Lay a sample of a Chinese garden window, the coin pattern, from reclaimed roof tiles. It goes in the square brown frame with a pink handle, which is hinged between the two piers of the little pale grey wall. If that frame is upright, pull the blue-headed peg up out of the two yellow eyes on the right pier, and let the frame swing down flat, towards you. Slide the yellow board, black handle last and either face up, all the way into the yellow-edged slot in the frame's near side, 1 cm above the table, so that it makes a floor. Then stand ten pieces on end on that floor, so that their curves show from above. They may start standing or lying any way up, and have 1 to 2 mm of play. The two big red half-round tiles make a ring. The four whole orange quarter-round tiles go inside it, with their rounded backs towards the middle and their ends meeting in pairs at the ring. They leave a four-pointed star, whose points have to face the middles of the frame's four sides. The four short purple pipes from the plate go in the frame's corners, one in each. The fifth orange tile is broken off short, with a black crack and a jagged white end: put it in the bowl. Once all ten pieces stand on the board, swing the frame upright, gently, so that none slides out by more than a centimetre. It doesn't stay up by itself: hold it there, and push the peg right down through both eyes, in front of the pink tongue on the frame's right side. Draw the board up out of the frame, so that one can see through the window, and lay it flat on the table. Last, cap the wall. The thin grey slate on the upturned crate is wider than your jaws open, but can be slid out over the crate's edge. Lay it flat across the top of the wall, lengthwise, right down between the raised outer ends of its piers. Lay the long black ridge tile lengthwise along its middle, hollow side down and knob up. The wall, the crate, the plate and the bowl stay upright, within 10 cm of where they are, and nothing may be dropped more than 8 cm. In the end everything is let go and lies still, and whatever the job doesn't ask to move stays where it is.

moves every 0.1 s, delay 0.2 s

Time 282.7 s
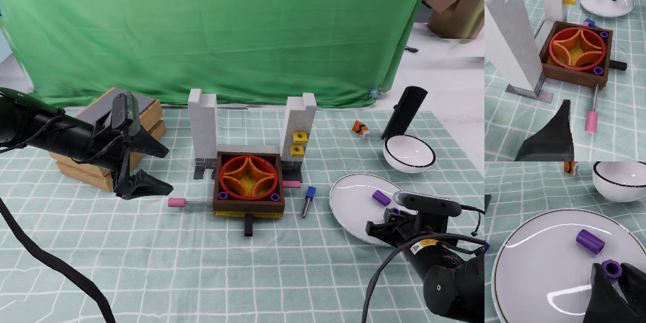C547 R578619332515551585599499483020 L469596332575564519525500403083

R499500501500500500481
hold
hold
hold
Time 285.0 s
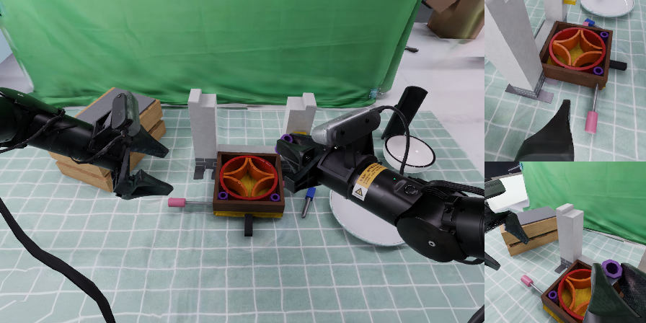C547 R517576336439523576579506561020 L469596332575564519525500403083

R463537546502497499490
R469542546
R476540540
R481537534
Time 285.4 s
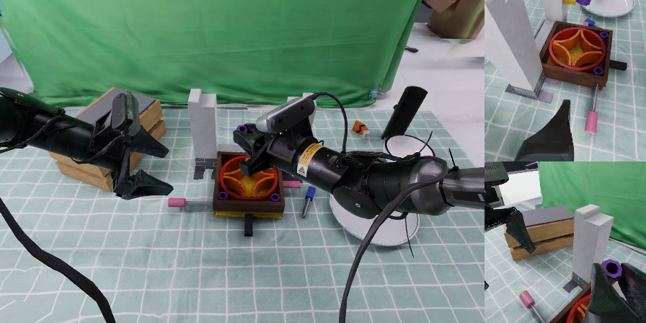C547 R498585350431523568571502571020 L469596332575564519525500403083

R488529524
R493523517
R498517510
R500515507503501501490
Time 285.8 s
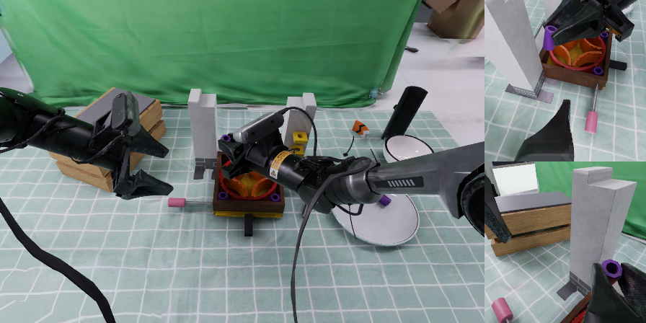C547 R491600359430524568570501572020 L469596332575564519525500403083

R502507505503501501490
R502501504
R502495504
R502494503
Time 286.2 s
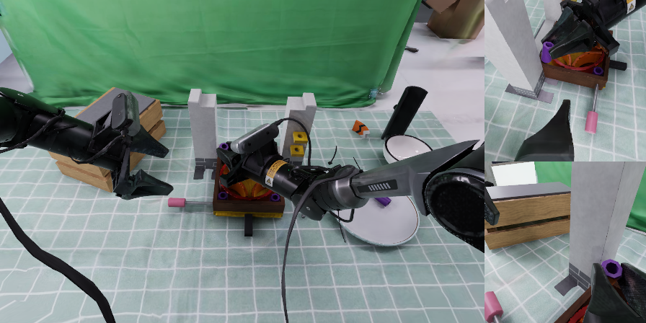C547 R490606360430523568570501572020 L469596332575564519525500403083

R502495503
R503495503
R502496503
R502497502
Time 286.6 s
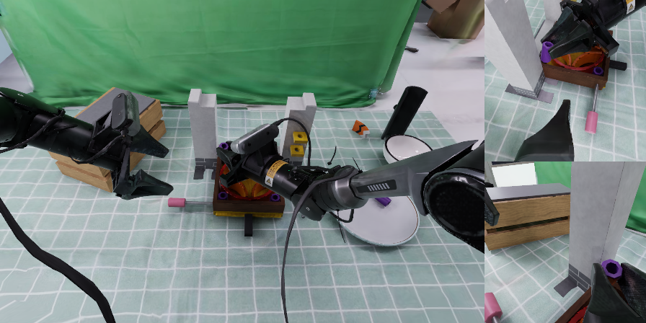C547 R490606361430522568570501572020 L469596332575564519525500403083

R501497502
R501498501
hold
hold
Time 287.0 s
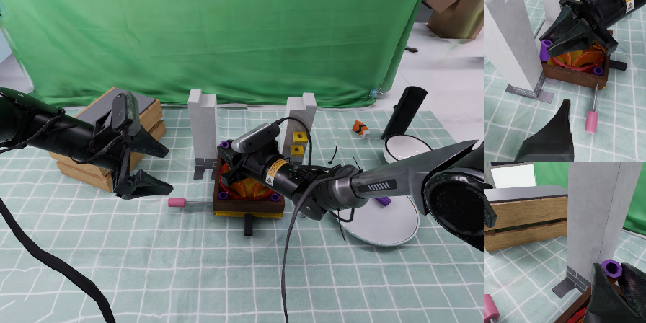C547 R491605361431521569570500571020 L469596332575564519525500403083

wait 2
R501502499
R502505499500501500490
R503506499
R503509499
R503513498498501498490
R503516498
R502517498
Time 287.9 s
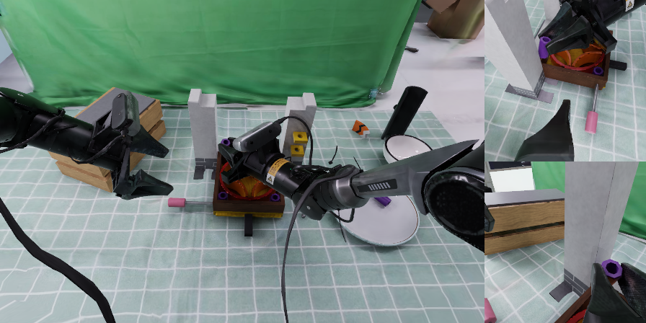C547 R491604362431519570571500570020 L469596332575564519525500403083

R501515498
R501512498
R501509498
R501509498
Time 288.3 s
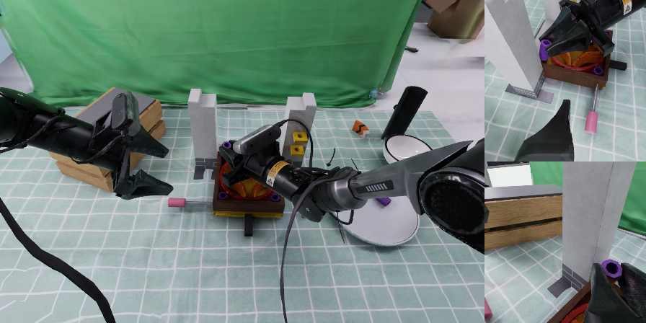C547 R492606362432521570571500570020 L469596332575564519525500403083

R501509498
R501507498
R500505498
R500503499
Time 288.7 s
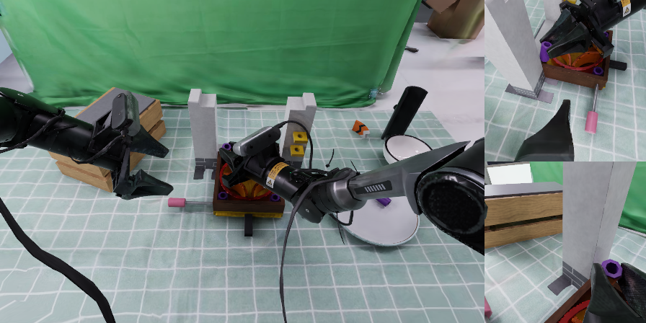C547 R492607362432522570571500570020 L469596332575564519525500403083

hold
hold
hold
hold
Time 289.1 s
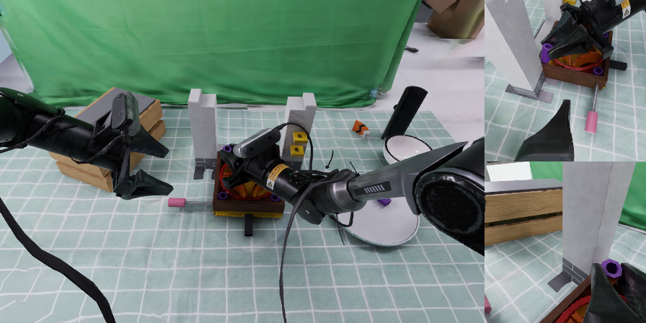C547 R492609362432522570572500570020 L469596332575564519525500403083

R501500498
R502500497
R503500497
R503499498
R503498499
R503498499
R502498500
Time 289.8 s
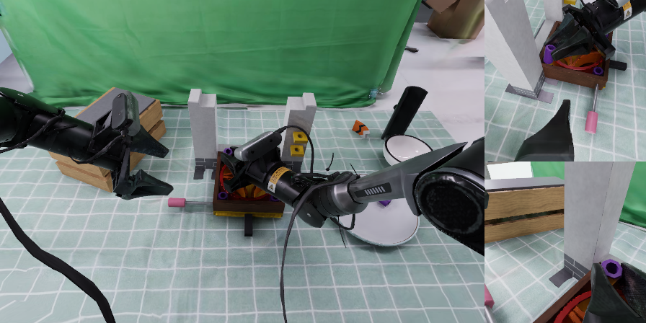C547 R493609360432522569571500570020 L469596332575564519525500403083

R502498500
R502500501
R501501501
R501502502499500500490
R501504502498500499490
R500504503495500496490
R499505504493500493490
R499506504490500491490
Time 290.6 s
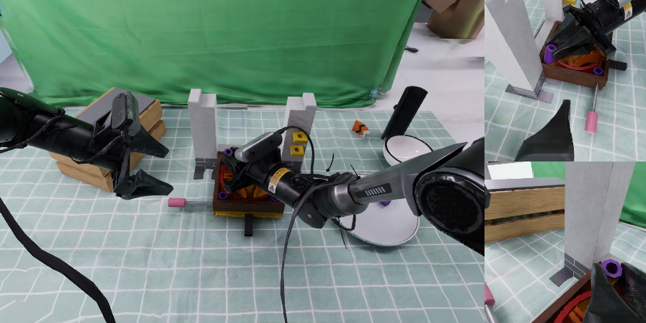C547 R493610360432523569571500570020 L469596332575564519525500403083

R498504503489500490490
R498503502489500490490
R497503502489500489490
R497502501490500490490
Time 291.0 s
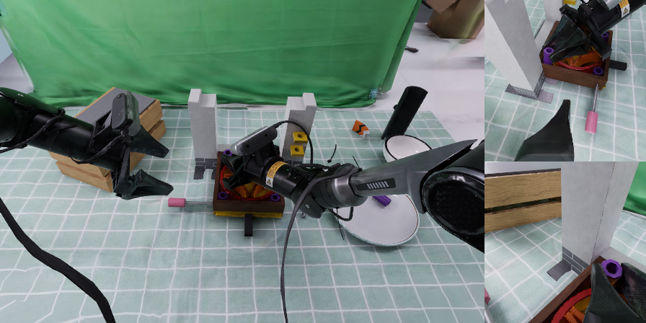C547 R492612362434533567572500570020 L469596332575564519525500403083

R497500501491500491490
R497497501495500495490
R498496500498500497490
R498495500
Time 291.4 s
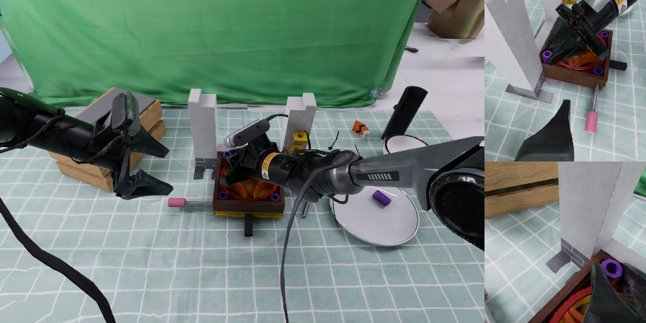C547 R492614362439549563572501570020 L469596332575564519525500403083

R498495500
R498495501
R499495501
R499495501
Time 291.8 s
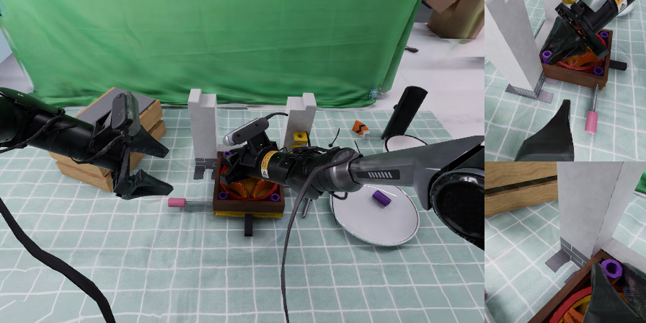C547 R492614362440550562572501569020 L469596332575564519525500403083

R498495500
R498496501
R498497501
R499498500
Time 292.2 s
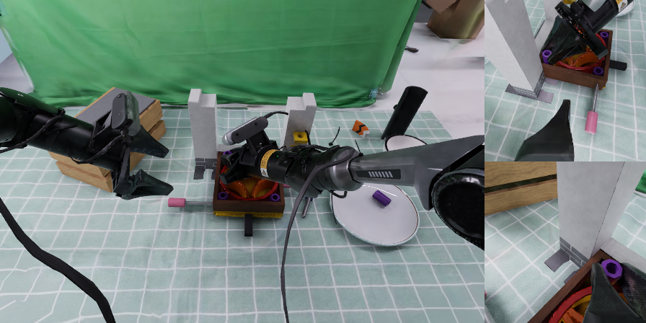C547 R492614362441551562572500569020 L469596332575564519525500403083

hold
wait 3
R500500500500500501514
R500500500500500501509
R500500500500499501506
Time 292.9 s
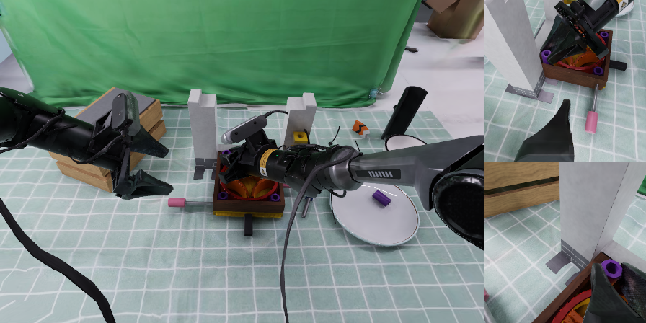C547 R492613362440551562572500569021 L469596332575564519525500403083

hold
hold
hold
R501501501
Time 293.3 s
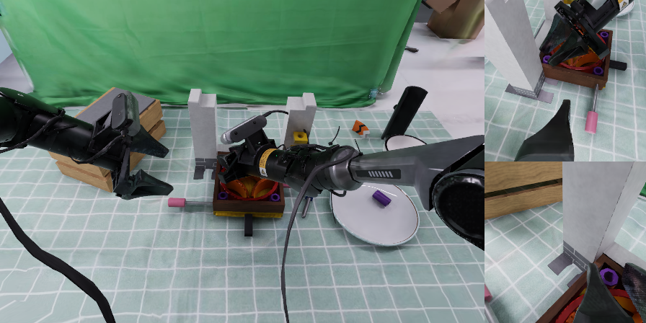C547 R491613362439550562571500570028 L469596332575564519525500403083

R501490501501501500500
R501478501503501501500
R501467500505501502500
R502462500506501503500
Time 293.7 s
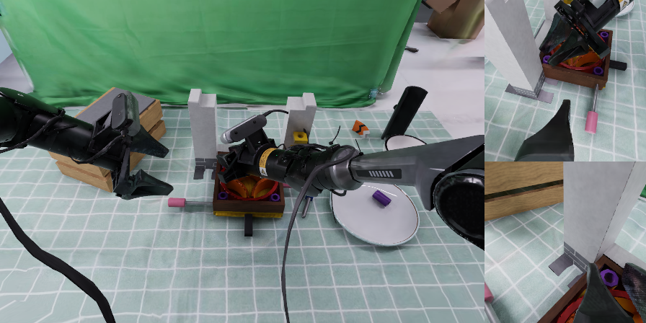C547 R491611362439549562571500570028 L469596332575564519525500403083

R502461498506501503500
R503462497506501503500
R508460485503500502500
R513458474
